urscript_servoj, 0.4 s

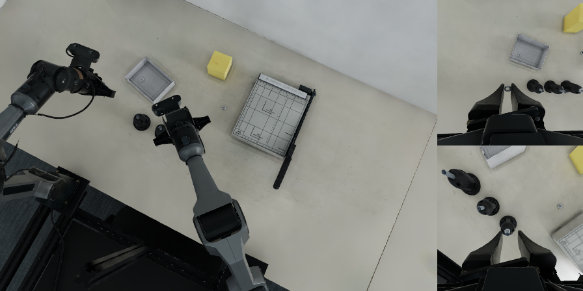R joints 49 120 -96 1 63 -1, 295 38 92, 7 8 -99, 76 -65 0, 28. L joints 3 83 -53 -3 48 3, 308 310 150, 30 -1 -95, 3 -100 2, 12. Camera 130 -156 1101, 17 8 -98, 43 -90 0
servoj([0.8585, 2.0868, -1.6717, 0.0124, 1.1016, -0.0251]) # right
rq_move(183) # right
servoj([0.0502, 1.4448, -0.9270, -0.0518, 0.8333, 0.0597]) # left
rq_move(225) # left

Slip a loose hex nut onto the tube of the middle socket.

servoj([0.7436, 2.1521, -1.7851, 0.0206, 1.1019, -0.0335]) # right
rq_move(202) # right
servoj([0.0466, 1.4445, -0.9310, -0.0532, 0.8326, 0.0597]) # left
rq_move(255) # left
